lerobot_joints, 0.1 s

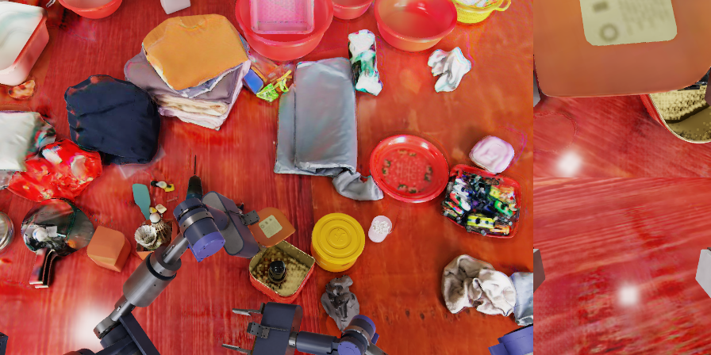R joints 91 -80 -126 -99 45 35 -40, 203 65 58, 25 86 -44, 96 -28 -1, 82. L joints 55 108 -58 -96 -11 108 3, 415 10 167, 19 -37 -91, -89 -46 0, 89. Camera -20 -24 1284, 47 0 -88, -3 -100 -1
{"right_j1.pos": 90.8, "right_j2.pos": -79.7, "right_j3.pos": -126.5, "right_j4.pos": -98.9, "right_j5.pos": 45.3, "right_j6.pos": 34.5, "right_j7.pos": -39.6, "right_grip.pos": 91, "left_j1.pos": 55.2, "left_j2.pos": 107.5, "left_j3.pos": -57.7, "left_j4.pos": -96.3, "left_j5.pos": -11.4, "left_j6.pos": 107.8, "left_j7.pos": 3.2, "left_grip.pos": 99}

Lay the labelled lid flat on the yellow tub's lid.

{"right_j1.pos": 90.7, "right_j2.pos": -79.8, "right_j3.pos": -126.4, "right_j4.pos": -99.1, "right_j5.pos": 45.1, "right_j6.pos": 34.4, "right_j7.pos": -39.6, "right_grip.pos": 92, "left_j1.pos": 52.1, "left_j2.pos": 109.1, "left_j3.pos": -51.1, "left_j4.pos": -90.1, "left_j5.pos": -11.8, "left_j6.pos": 103.5, "left_j7.pos": -6.7, "left_grip.pos": 94}
